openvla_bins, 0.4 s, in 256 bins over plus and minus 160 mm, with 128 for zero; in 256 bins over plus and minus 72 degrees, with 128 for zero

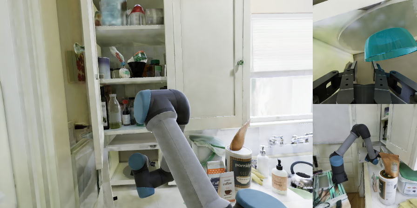R -63 375 967, 11 38 92, -97 -15 18, 28. Camera 575, -4 -100 -8

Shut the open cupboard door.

133 122 46 126 127 129 83
